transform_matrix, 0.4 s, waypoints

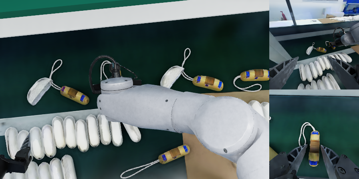R 534 49 8, 50 -1 -87, 0 -100 0, 38. L 353 307 207, 78 -20 -59, -24 -97 1, 83. Camera 163 37 1001, 32 -4 -95, -12 -99 0
right matrix: 0.867 -0.005 0.498 0.534 -0.002 -1.000 -0.005 0.049 0.498 0.003 -0.867 0.008; gripper: 0.038
left matrix: 0.570 -0.245 0.784 0.353 -0.138 -0.970 -0.202 0.307 0.810 0.007 -0.586 0.207; gripper: 0.083

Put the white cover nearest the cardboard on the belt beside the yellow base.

right matrix: 0.868 -0.008 0.496 0.534 -0.005 -1.000 -0.008 0.048 0.496 0.004 -0.868 0.022
